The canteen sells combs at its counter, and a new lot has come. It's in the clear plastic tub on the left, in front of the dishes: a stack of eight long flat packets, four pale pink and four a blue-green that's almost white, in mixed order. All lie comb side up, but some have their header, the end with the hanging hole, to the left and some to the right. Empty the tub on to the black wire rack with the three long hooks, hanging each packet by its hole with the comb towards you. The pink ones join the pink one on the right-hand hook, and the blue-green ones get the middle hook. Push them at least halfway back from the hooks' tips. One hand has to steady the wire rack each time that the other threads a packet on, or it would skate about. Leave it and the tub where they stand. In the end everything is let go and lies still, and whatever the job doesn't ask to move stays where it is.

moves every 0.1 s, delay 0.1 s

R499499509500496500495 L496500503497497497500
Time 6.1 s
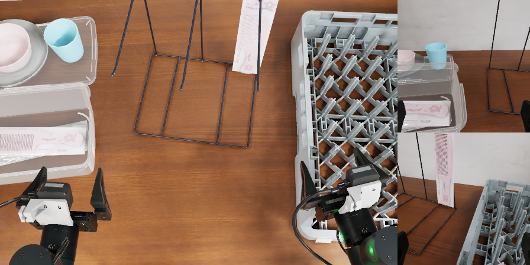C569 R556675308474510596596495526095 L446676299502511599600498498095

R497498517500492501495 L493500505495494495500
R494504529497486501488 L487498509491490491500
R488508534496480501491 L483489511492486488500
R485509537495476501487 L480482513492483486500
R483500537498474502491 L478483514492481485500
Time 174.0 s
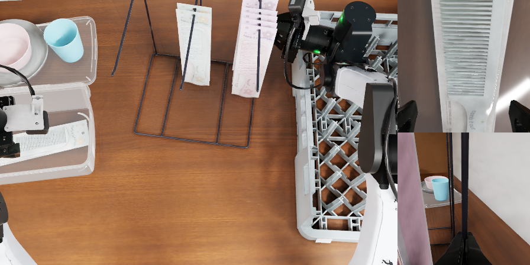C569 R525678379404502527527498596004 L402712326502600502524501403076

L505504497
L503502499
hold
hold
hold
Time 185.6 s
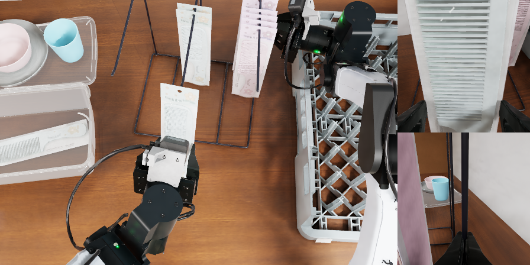C569 R525678379404502527527498596004 L490680313518532593598502480061

hold
L500502502
L500503504
L501505505
L501504505
L501504505
L502502505
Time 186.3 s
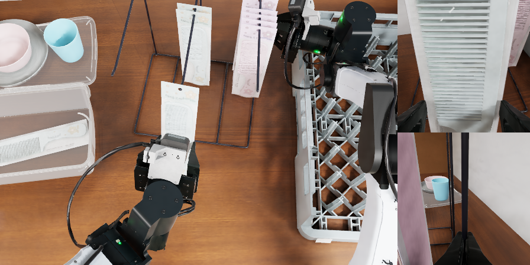C569 R525678379404502527527498596004 L490681315518532593598502480061

L502502503
hold
hold
hold
L501501503
L501503506
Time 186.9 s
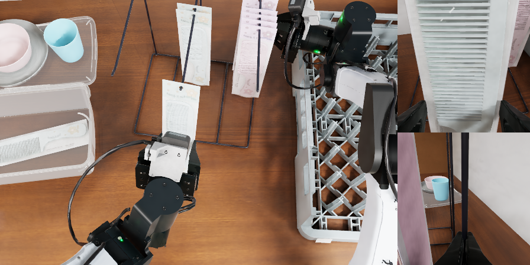C569 R525678379404502527527498596004 L490682316518532593598502480061

L501504508
L502505508
L502505507
L502505507
L502504508501501500490
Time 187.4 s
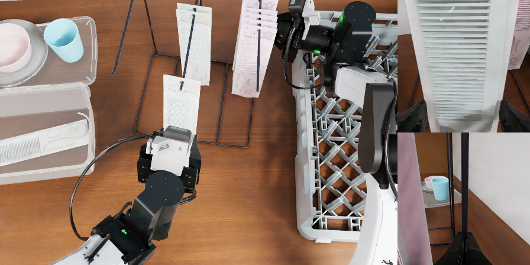C569 R525678379404502527527498596004 L491683319518532593598502480061

L503503509
L503503511502500500490
L504503513503500499490
L504503515504500500490
L504505517503500500490
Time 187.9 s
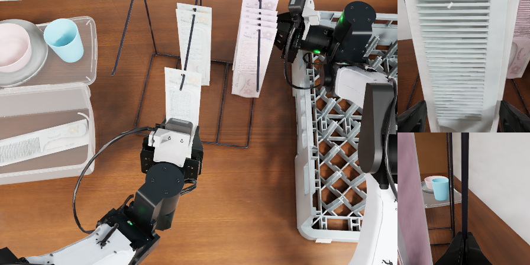C569 R525678379404502527527498596004 L492684324518527594598500481061

L504505520504500500490
L504504522505500500490
L504505523505500500490
L505506524505500501490
L505505524505500500490
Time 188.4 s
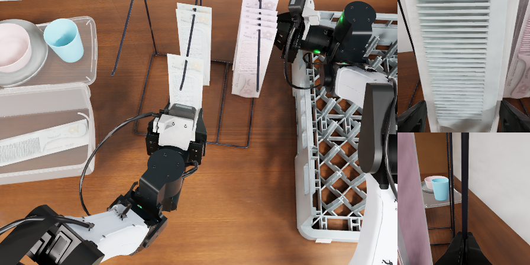C569 R525678379404502527527498596004 L493684334518518597598500482061

L505505524504500500490
L504505523504500500490
L505505523505500500490
L505505523505500500490
L505505523504500500490
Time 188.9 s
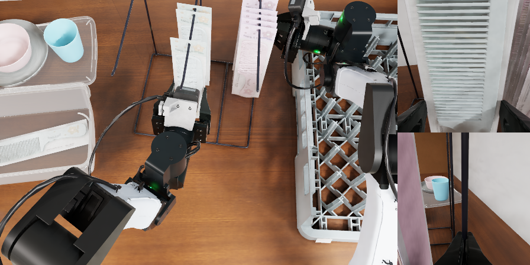C569 R525678379404502527527498596004 L495685345517509598599500483061

L503504515
L503504512
L503503511
L502504510
L502505509
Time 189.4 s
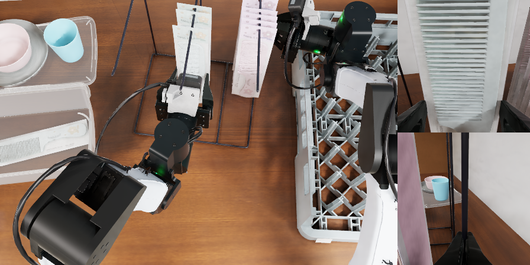C569 R525678379404502527527498596004 L496685352516505599599500484061

L502505508
L502505508
L502505508
L502505505
L502505505
